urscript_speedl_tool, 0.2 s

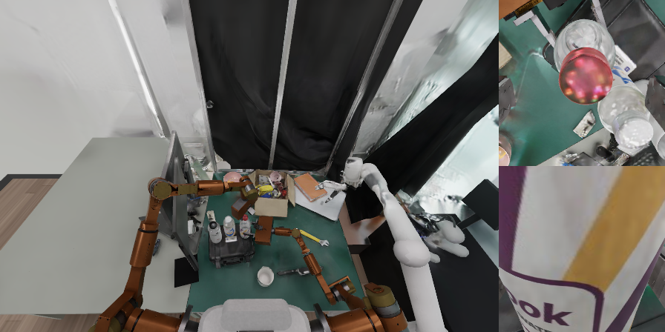R -10 1123 530, -96 21 19, 20 0 98, 58. L -16 957 534, 0 100 -1, -62 0 -78, 61. Camera 1329, 0 74 68, 100 0 0

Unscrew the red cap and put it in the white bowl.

speedl(in_tool([0.000, 0.000, 0.000, 0.00, 0.00, 0.00]), a=5) # right
rq_move(109) # right
speedl(in_tool([-0.003, 0.006, 0.061, 0.02, -0.01, -0.02]), a=5) # left
rq_move(74) # left
